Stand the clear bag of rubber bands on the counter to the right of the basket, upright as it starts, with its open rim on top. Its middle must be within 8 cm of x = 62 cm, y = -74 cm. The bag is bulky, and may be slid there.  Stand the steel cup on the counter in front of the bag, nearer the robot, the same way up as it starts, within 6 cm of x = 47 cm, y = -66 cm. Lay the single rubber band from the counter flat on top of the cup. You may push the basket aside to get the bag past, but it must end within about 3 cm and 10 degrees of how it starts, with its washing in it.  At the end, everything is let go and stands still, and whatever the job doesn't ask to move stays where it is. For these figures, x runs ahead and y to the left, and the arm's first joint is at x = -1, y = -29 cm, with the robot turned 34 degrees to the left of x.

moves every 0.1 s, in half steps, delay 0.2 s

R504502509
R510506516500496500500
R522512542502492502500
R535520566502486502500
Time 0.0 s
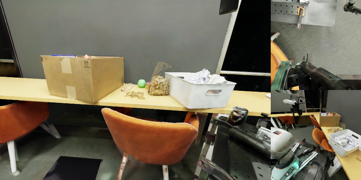C518 R529485287503599483443488419089e638393259

R554530605505480503500
R566538629505476505500
R579544650507472505500
R587548659507468505500
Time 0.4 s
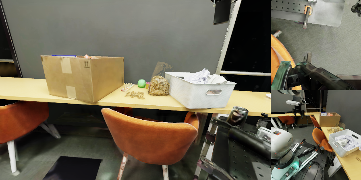C518 R534488296504599484448488415089e638393260

R588550663509466504500
R588550663509464504500
R586552663507464505500
R586552663507464505500
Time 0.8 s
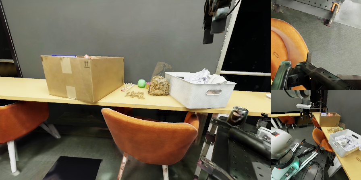C518 R546495319504599487461490408089e638393263

R587552665507464505500
R585552667509464504500
R583552668509462504500
R582550670509462502500
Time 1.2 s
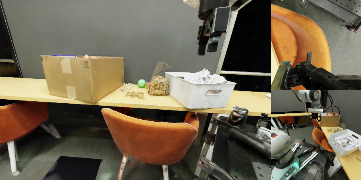C518 R561503345502600491479492403089e635393269

R584552670509462502500
R586554671508462500500
R592564653508464500476
R594572637506466501476
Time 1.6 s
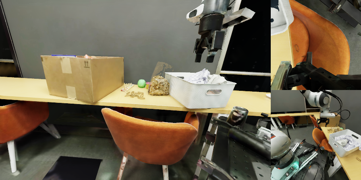C518 R574511368501600495496495400089e630394278

R585570606506470501460
R573566580505474503471
R551548554503480503475
R533532538503486503485
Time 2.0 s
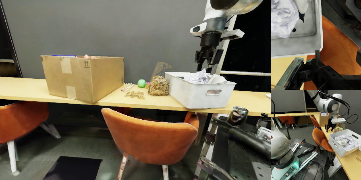C518 R588521385502600499511498401054e625397288

R516514527503492503495
R504502520503494503500
R501496514
R499494515
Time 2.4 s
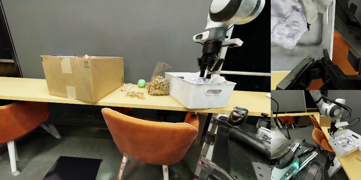C518 R593526388502600499516499401039e623398292

R501496512
R501496512
R500496510
R500496510
R500496510
R500496510
R500496510
R502496510
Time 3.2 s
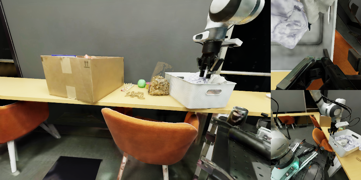C518 R593526388502600499517499402039e623398292

R504498507
R503500505
hold
hold
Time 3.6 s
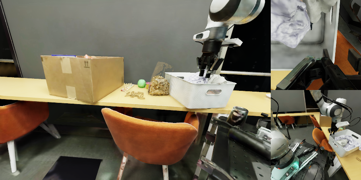C518 R593525389500600500518500402039e623398292

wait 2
R500510500
R502516500
R508538500
R514558499
R520574498
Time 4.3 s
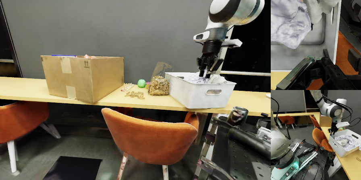C518 R593526390500600500518500402039e623399293

R523584495
R519570494
R513552495
R505528493
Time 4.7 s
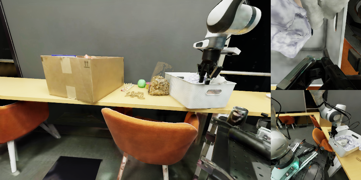C518 R596536391500600500518500402039e620401298

R498510492
R496500493500500502460
R496496491500500502460
R496496491500500502463
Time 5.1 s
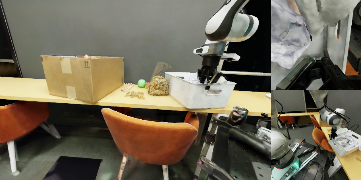C518 R597541391501600500517500402037e618403301

R496496491500500502474
R496496491500500502484
R496496491500500502495
R496496491498500502495
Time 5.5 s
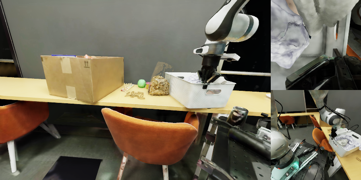C518 R597541391501600500517500402005e618403301

R496496491498500502495
R496496491
R496496491
R496496491
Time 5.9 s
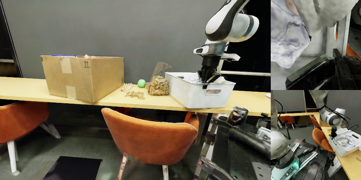C518 R597541391501600500517500401005e618403301

R496496491
R496492499500502500495
R497488505500504500495
R499482531500510500495
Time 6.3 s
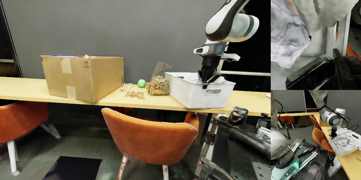C518 R597541391500600500517500401005e618403301

R500478555500518500495
R504480583500524500495
R508484607500528498495
R511492623499530496495
R513498630499530496495
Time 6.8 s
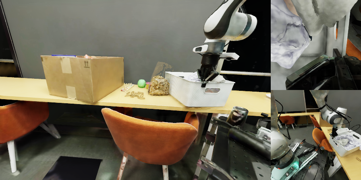C518 R597539394498600500512500401005e618404302

R511504629499530496495
R510506625499528494495
R510508615499522494495
R508508607499516494495
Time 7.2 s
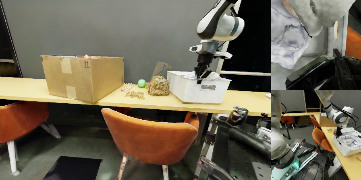C518 R598539410498600500499500400005e615410311

R508508588499510494495
R507506574499508494495
R504504554499506494495
R503502538499506496495
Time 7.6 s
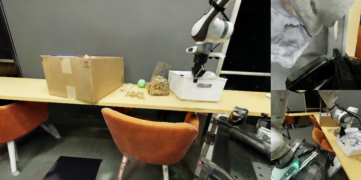C518 R599539420498600500495500400005e613415317

R502500528499506496495
R503498522499506496495
R504496520499506496495
R504496520499506496495
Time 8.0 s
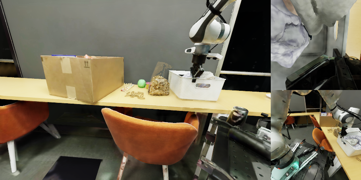C518 R599540423498600500495500400005e613417319

R504496520499506496538
R504496520499506496538
R504496520499506496536
R505500515499504496526
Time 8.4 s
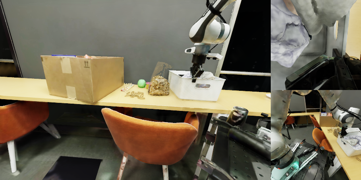C518 R599540423498600500495500400011e613417319

R504508509497504495516
R505512505499502494507
R505514505
R505514503
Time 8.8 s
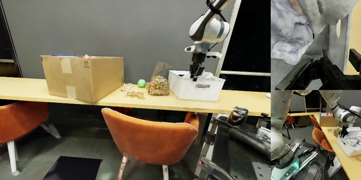C518 R599538425498600500493500400043e613417320

R505512503
R505512503
R505510503
R505510503
R505510503
R505498503
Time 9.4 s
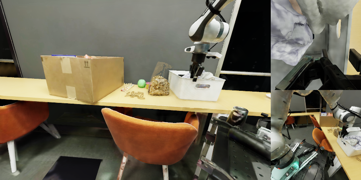C518 R599539425498600500492500400043e613418320

R505488503
R505458503
R504432501
R489394505500506500500
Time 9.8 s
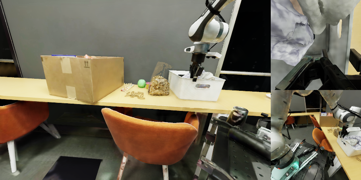C518 R598538426499600500492500400043e613418320

R475364506502512502500
R435364519509532510519
R400378531513550520519
R372412543516566525532
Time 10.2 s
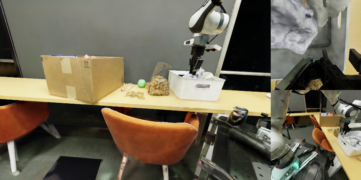C518 R595525428497600501488501401044e613415318

R357442555517574531523
R359480573520578532524
R364510588522582534514
R383546598522580534510
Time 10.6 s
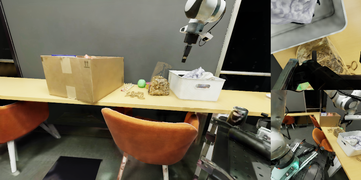C518 R577510435486598512457505410077e611414315

R397572605522578532505
R416592607521574528500
R428602609518570527500
R442598599517560523500
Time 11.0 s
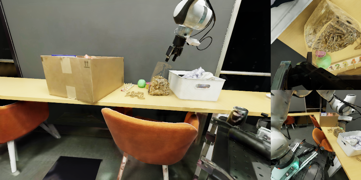C518 R558516448477592531422502438089e603422319

R453588591517550521500
R465564573515536513500
R476542557512526509500
R485518540509516504500
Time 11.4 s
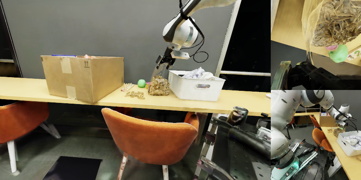C518 R550530459477588543408495462089e596435326

R492502526507510503500
R496494519506504501500
R499494513
R500498508
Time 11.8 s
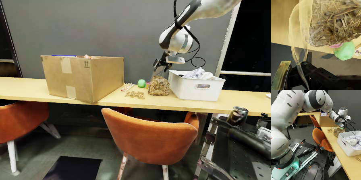C518 R548533463478586546406493467089e594441328

R501502506
R503504505
R503504505
R503502505
R501500504
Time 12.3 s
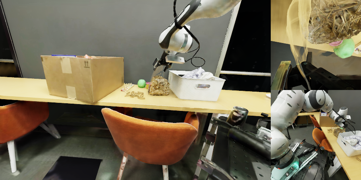C518 R548532464478586546406493468089e594441328

R501500504
hold
hold
hold
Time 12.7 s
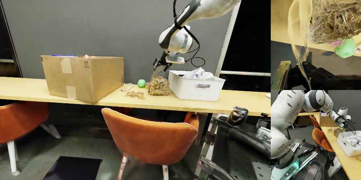C518 R548532464478586547405493468089e594442328

hold
hold
hold
hold
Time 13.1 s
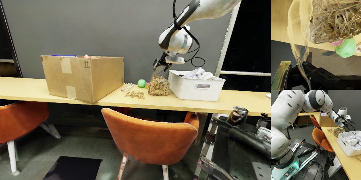C518 R548532464479585548405494468089e593442328

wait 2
R486514522503494497500
R473530545509488496500
R472532547509488496500
R469546560511484493500
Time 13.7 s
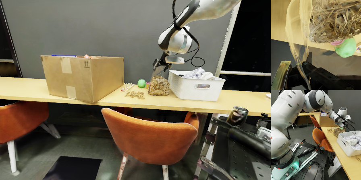C518 R547533465479585548406495467089e593444328

R465550572511482493500
R465546573511482495500
R471554562509486496500
R478556548506488499500
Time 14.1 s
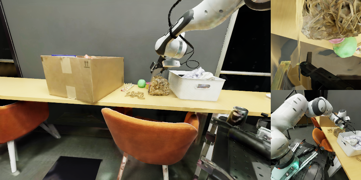C518 R542539473478583551408500460089e592457333

R483554535504490499500
R487540525502494500500
R494532518
R498524511
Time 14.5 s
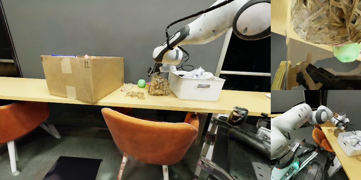C518 R539547477477581553410503456089e594470336

R504520507
R505518505
R507516503
R509516502
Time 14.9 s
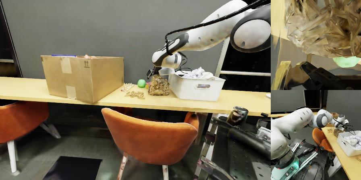C518 R538551478476581554411504454089e595477337

R508518500
R509512502
R507506505
R508502506
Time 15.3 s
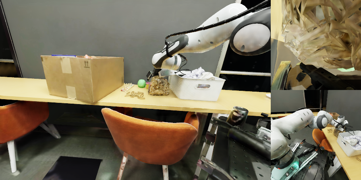C518 R538554477476581553412504454089e595479337

R508498506
R510498506
R509498504
R509500504
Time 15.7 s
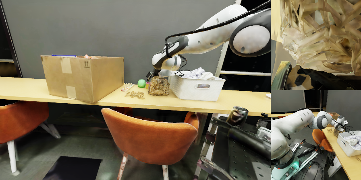C518 R538554477476581553412504453089e595479337

R509500504
R509500504
R509500504
R509500504
R509498504
R505498503
hold
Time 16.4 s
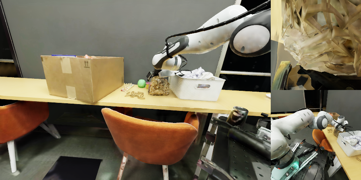C518 R538554478476581553411504454089e596480337

hold
R497500497
hold
hold
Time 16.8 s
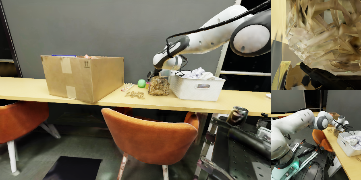C518 R539554478476581553411503455089e597480338

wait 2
R500502492493500497500
R500504484488498494500
R502506465477498491500
R507506449470498486500
R511502432468498485500
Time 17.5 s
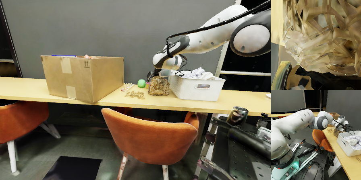C518 R538555477476583550411503454089e596479338

R516502416465500483500
R519504403469498482500
R523504392469498482500
R527500385472496484500
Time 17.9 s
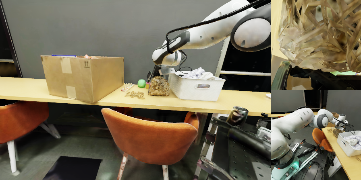C518 R539556470480590538412501452089e596475337

R532498380472494484500
R540494376471490482500
R541492374471486482500
R541492374477480481500
